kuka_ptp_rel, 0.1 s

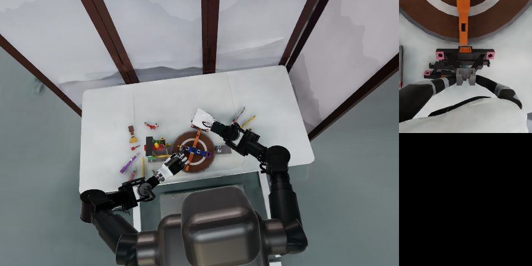R joints 71 -3 4 46 -124 2 6, 534 -8 93, 23 -5 -97, 36 93 4, 22, tips -30 132 183, -35 170 191, -34 130 137, -57 133 135, -75 133 133. L joints -44 34 7 -87 -40 -25 -22, 381 77 171, 50 -53 68, 66 -28 -70, 27, tips 47 129 182, 54 171 190, 48 129 136, 70 130 131, 89 132 128. Camera 40 19 1244, 36 -2 -93, -8 -100 -2

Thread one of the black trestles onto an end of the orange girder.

R: PTP_REL {A1 0.12, A2 -0.11, A3 -0.24, A4 0.75, A5 -0.24, A6 0.68, A7 -0.51}
R: GRIP(0.0)
L: GRIP(31.6)
